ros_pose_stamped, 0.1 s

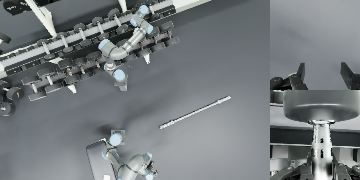R -196 -972 866, 15 -43 -89, -88 -46 8, 30. L -388 653 381, -10 -14 -98, 58 80 -17, 62. Camera -195 158 2266, 1 -21 -98, -100 -3 0
right_pose: {position: {x: -0.1962, y: -0.9718, z: 0.8660}, orientation: {x: 0.836, y: -0.496, z: 0.180, w: 0.154}}
right_gripper: {position: 0.0297}
left_pose: {position: {x: -0.3876, y: 0.6526, z: 0.3811}, orientation: {x: -0.306, y: -0.948, z: 0.083, w: 0.025}}
left_gripper: {position: 0.0618}

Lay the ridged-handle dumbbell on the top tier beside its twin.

right_pose: {position: {x: -0.1817, y: -1.0003, z: 0.8877}, orientation: {x: 0.822, y: -0.515, z: 0.184, w: 0.158}}
right_gripper: {position: 0.0001}
left_pose: {position: {x: -0.3876, y: 0.6524, z: 0.3811}, orientation: {x: -0.306, y: -0.948, z: 0.083, w: 0.024}}
